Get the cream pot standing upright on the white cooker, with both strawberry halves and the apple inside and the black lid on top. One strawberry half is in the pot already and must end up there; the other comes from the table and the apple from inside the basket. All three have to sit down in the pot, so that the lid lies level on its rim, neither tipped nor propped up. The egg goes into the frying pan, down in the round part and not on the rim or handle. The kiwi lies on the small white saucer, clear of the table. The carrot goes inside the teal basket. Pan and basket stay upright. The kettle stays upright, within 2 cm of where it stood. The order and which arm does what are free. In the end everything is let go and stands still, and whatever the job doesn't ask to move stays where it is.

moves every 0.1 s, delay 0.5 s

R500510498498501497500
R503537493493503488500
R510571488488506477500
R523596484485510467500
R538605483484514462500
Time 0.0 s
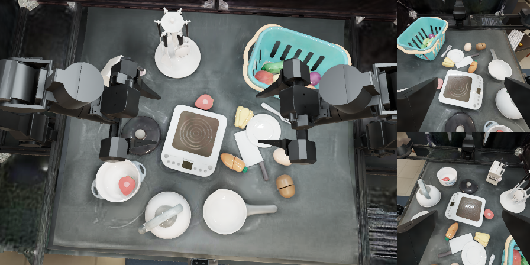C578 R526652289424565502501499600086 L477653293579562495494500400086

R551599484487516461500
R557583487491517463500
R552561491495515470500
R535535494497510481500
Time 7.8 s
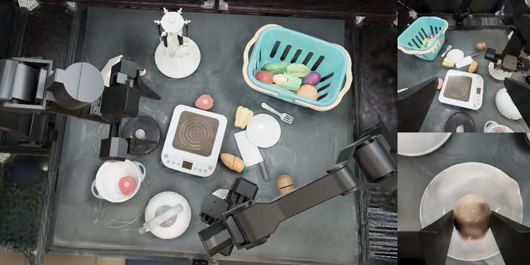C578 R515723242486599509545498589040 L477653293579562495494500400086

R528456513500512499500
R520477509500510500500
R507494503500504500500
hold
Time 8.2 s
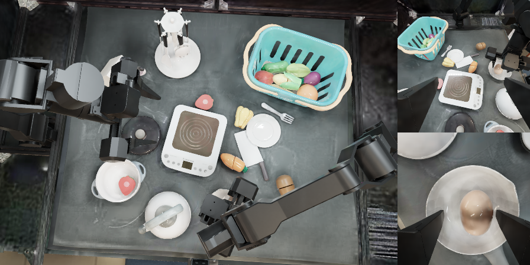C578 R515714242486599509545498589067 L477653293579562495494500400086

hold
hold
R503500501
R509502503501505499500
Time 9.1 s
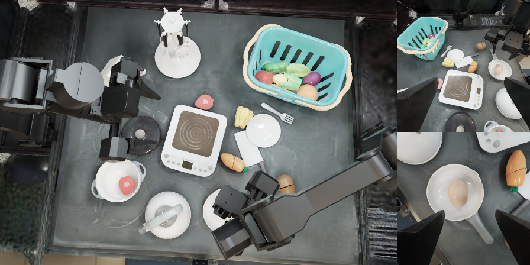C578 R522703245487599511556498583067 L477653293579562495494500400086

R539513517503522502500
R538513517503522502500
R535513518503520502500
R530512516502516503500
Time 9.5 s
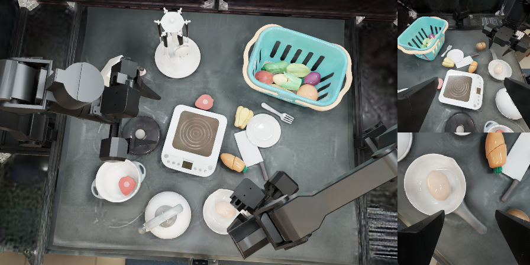C578 R534706249490598516575496567067 L477653293579562495494500400086

R522510513501512503500
R514506508501507501500
R506503503500503500500
hold
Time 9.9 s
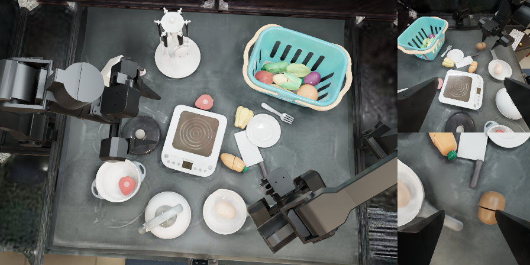C578 R549711256493597524591496542067 L477653293579562495494500400086

hold
hold
hold
R499509500501500499500
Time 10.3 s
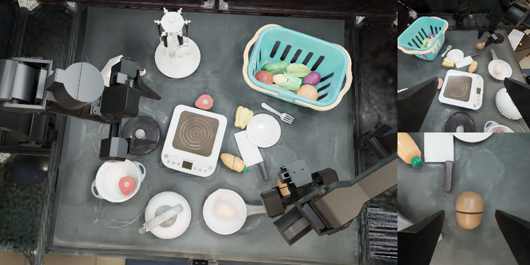C578 R555713260493596526595498531067 L477653293579562495494500400086

R499527500503500496500
R501533501503500495500
R501520501502500497500
R500505500
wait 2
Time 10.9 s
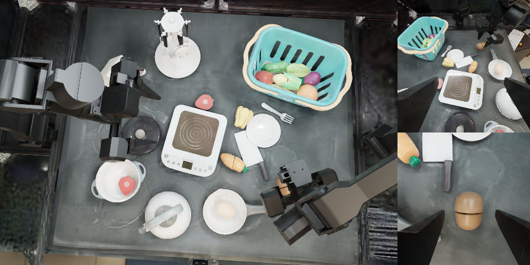C578 R555718260495596527595496531067 L477653293579562495494500400086

hold
hold
R500500500500500500468
R500500501500500500468
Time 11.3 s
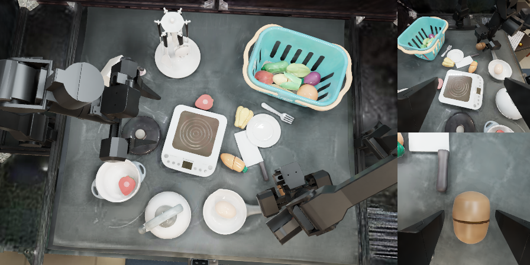C578 R555723260497596529595494531067 L477653293579562495494500400086

R500500500500500500482
hold
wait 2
R501490501500500500506
R501480501
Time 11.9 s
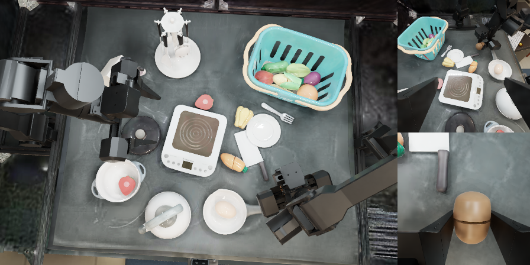C578 R555723260497596529595494531040 L477653293579562495494500400086

R496468515500506500500
R491461529500513500500
R493474521500510500500
R498491506
hold
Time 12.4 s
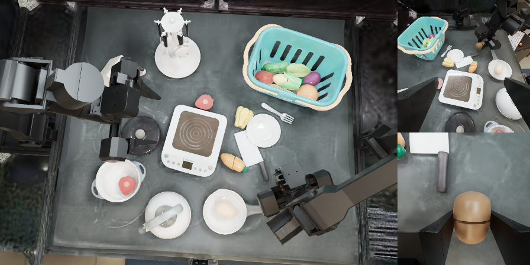C578 R555719260497596529595493531040 L477653293579562495494500400086

hold
hold
R496503506
R486508523499501501500
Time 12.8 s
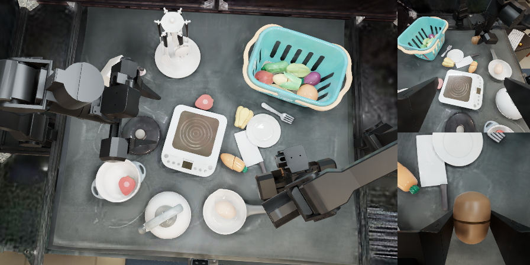C578 R553709267501596529598493521040 L477653293579562495494500400086

R477515543498502503500
R473519561499502504500
R478518568500502504500
R485514562501502504500
R494509541502502502500
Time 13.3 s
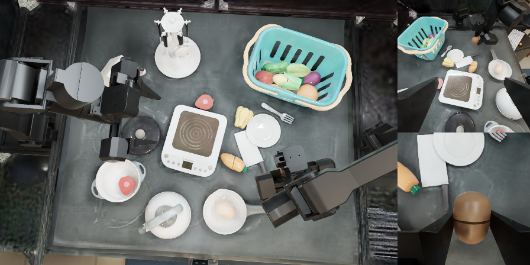C578 R551711271501596529598493520040 L477653293579562495494500400086

R498503517
R499501503
hold
hold
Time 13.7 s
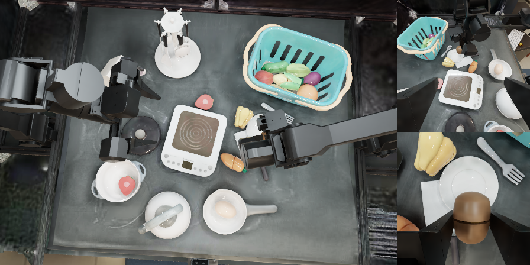C578 R542718296497596527599498517040 L477653293579562495494500400086

hold
hold
R500501500
R500503500
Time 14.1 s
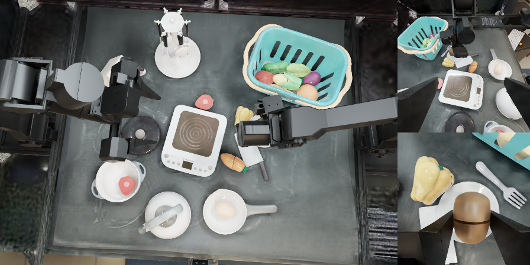C578 R541719300497596528599499516041 L477653293579562495494500400086

R500504500
R499505500
R500505500
R500505500
R500504500
R500502500
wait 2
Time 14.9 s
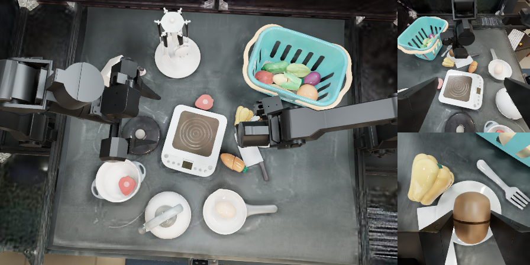C578 R541720300497596528599499516041 L477653293579562495494500400086

hold
hold
R500500500499500500519
R500500500499499500519
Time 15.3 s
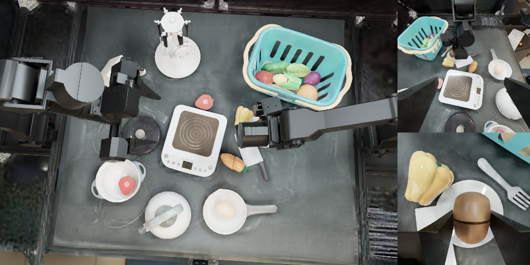C578 R541721300497596528599499516041 L477653293579562495494500400086

R501481501500500500512
R501462501
R501452501
R502452500
R502454514
R504456529501501501500
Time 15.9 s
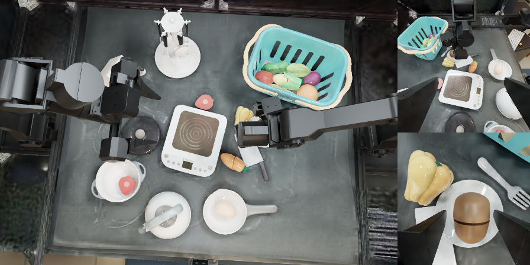C578 R541719300496596528599499516059 L477653293579562495494500400086

R505459536
R505459534500502500500
R505458534
R505458534
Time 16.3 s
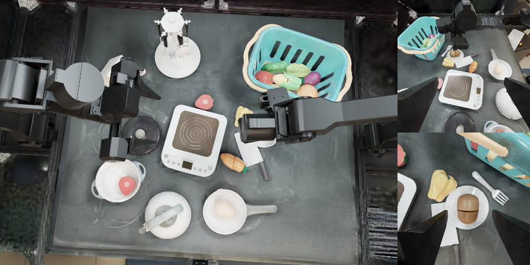C578 R542700302497596528599499515059 L477653293579562495494500400086

R503475521
R501492507
R500501498
hold
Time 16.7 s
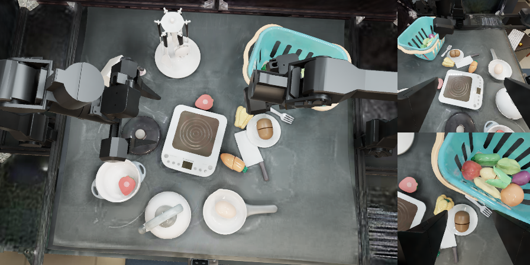C578 R543684316497596529599499513059 L477653293579562495494500400086

R499503502499501501500
R498511508497500503500
R496521516494499506500
R496530522492498508500
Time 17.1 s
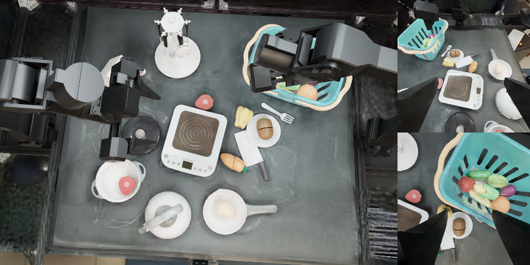C578 R544677322497596528599499513059 L477653293579562495494500400086

R497534527492497511500
R500535529493496512500
R504533529495496513500
R506527526497496513500
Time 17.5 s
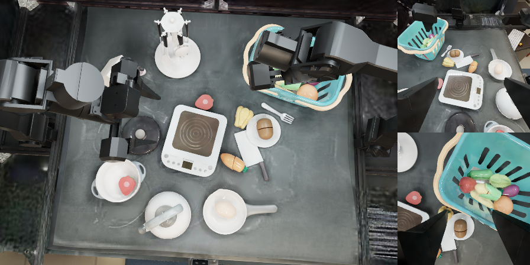C578 R543682325494597524599503513059 L477653293579562495494500400086

R506520520499496511500
R504512512500498507500
R502505504
hold
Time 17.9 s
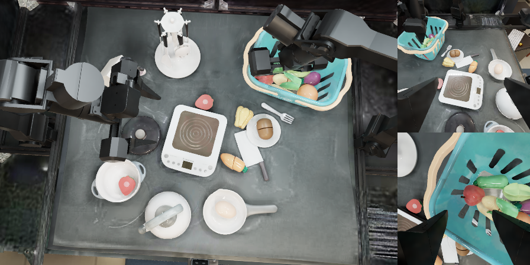C578 R544695336478597514597520515059 L477653293579562495494500400086

hold
hold
hold
L500506496500501502500
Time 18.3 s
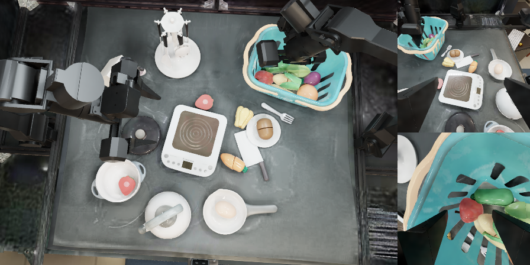C578 R546701342467594512594531517059 L477653293579562495494500400086

L499521483498502508500
L496543465497504517500
L489560452498506524500
L478571443501507529500
L465575442505507532500
L453574447509507531500
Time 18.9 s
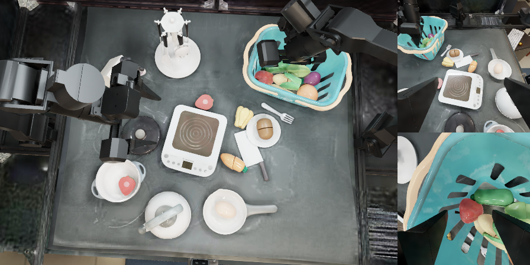C578 R546701342467594512593531518059 L477656290576564493491499400086

L446567457513506529500
L444557468516506524500
L448544480517505519500
L459532489515504513500
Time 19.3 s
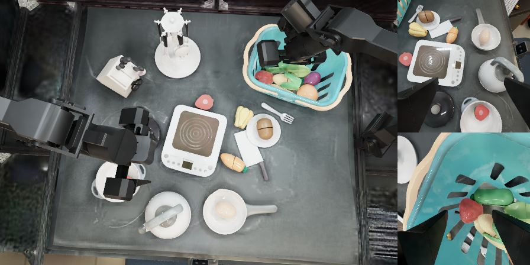C578 R546701342467594512593531517059 L469683268545588489484496401086

L475518495509502507500
L490507499504501503500
L498501501
hold
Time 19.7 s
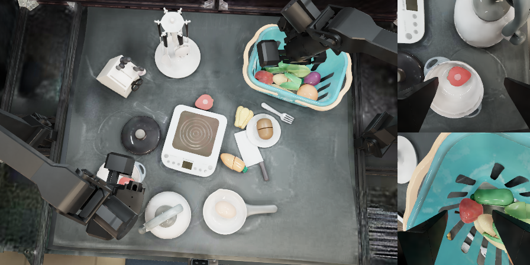C578 R546701342467594512593531517059 L447706255512599506475509404086

hold
hold
L500503500500500500460
L500506499500500500460
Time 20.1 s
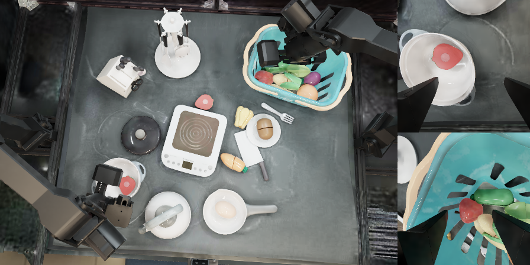C578 R546701342467594512593531517059 L441710254506599514472516405086

L500507500500500500460
L500506500500500500482
L500505500
L500505500
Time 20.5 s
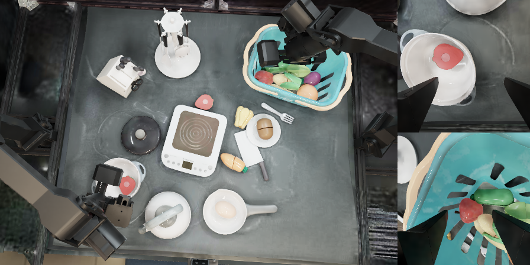C578 R546701342467594512593531517059 L441710254506599514472516405072

L500505500
L500505499
L500505500
L500504500
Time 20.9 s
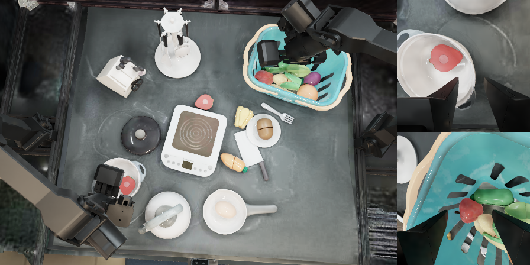C578 R546701342467594512593531517059 L441713254506599514472516405032

L500505500
L500505499
L500505500
L499505501
